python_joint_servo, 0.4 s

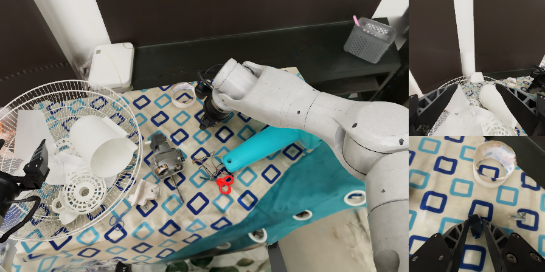R joints -14 -61 -7 -61 71 50 12, 563 -123 14, 26 22 -94, 67 -74 1, 27. L joints 93 -79 -122 -128 0 50 -48, 456 302 255, 93 -27 -27, -28 -96 0, 82. Camera 104 12 778, 47 -12 -87, -25 -97 0
right.servo_j([-0.251, -1.061, -0.117, -1.072, 1.241, 0.876, 0.208])
right.gripper.move(0.027)
left.servo_j([1.631, -1.373, -2.134, -2.237, 0.007, 0.878, -0.845])
left.gripper.move(0.082)

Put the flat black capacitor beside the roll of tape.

right.servo_j([-0.231, -1.074, -0.117, -1.058, 1.246, 0.897, 0.222])
right.gripper.move(0.000)
